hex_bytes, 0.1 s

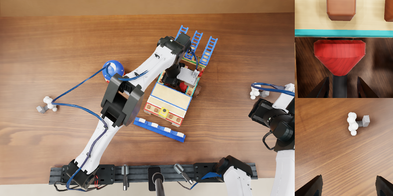R 388 588 149, 26 82 50, 89 -1 -45, 60. L 131 750 308, 28 95 -15, -42 -2 -91, 29. Camera 780, 0 95 30, 100 0 0

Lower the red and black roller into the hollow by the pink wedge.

80080080080080080059F8048057F8800800800AD3
